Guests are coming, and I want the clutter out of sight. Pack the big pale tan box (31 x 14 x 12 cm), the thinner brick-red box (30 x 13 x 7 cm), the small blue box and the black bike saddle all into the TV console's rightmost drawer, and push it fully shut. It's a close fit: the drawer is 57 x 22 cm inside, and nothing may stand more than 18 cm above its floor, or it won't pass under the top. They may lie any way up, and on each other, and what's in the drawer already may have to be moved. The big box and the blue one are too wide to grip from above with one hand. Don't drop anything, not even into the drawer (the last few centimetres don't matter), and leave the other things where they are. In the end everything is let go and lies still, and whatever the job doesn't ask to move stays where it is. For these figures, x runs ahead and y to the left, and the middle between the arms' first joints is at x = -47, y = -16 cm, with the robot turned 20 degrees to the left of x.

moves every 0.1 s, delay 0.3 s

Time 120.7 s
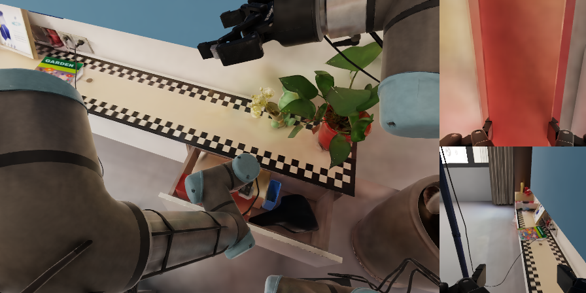C558 R494555339417544533538501593087 L495706325471595510465500406065

L500500500500499500511
L500500500500499500511
L501499500500500500511
L501499500500500500511
hold
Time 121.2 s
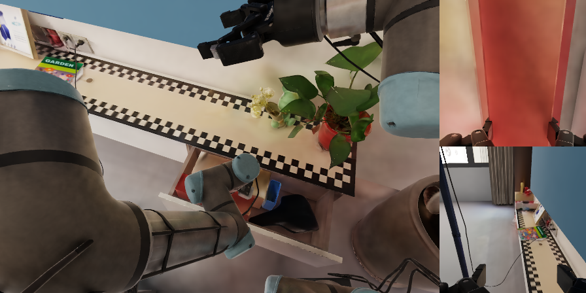C558 R494555339417544533538501593087 L495706325471595510465500406065

L501494500
L501489500
L501485500
L501482500
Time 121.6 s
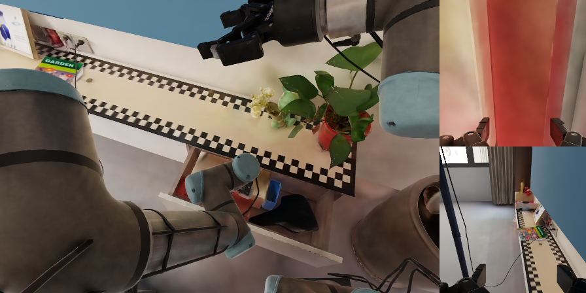C558 R494555339417544533538501593087 L495706325471595510466500406076

L500481500
L500480500
L500479500
L500479500
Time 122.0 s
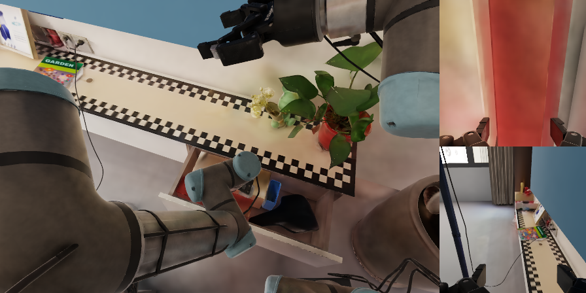C558 R494555339417544533538501593087 L495702325471595510466500406076

L500484500
L500489500
L500494500
L500497500
